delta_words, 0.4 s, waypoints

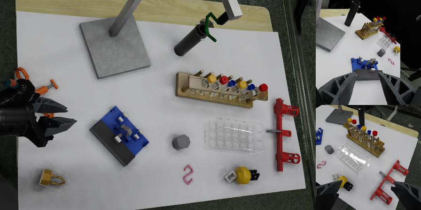R 720 682 97, -39 74 55, 81 0 58, 79. L 105 777 180, 88 44 19, 42 -51 -75, 33. Camera 924, 35 90 26, 93 -37 0

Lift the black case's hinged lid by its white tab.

R right 0 L right 67 down 29 near 12 tipnear 11 cw 1 tipleft 23 close 7
